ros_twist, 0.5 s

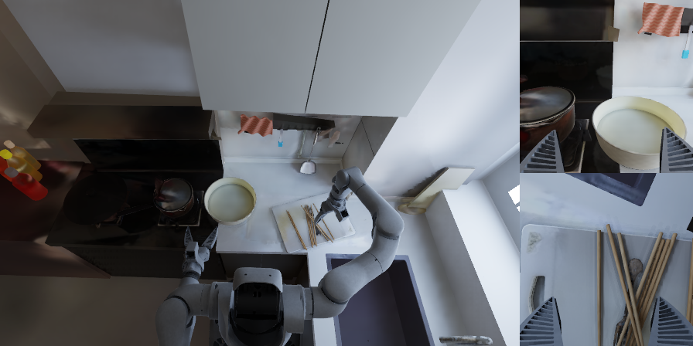R 485 -361 95, -1 0 -100, -40 92 0, 119. L 348 255 236, 94 -1 -33, 1 -100 3, 119. Camera -139 9 1412, 57 -1 -82, 2 -100 2

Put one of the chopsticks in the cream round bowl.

right_twist: {linear: {x: -0.011, y: -0.010, z: -0.020}, angular: {x: 0.00, y: 0.00, z: 0.00}}
right_gripper: {position: 0.073}
left_twist: {linear: {x: 0.000, y: 0.000, z: 0.000}, angular: {x: 0.00, y: 0.00, z: 0.00}}
left_gripper: {position: 0.119}
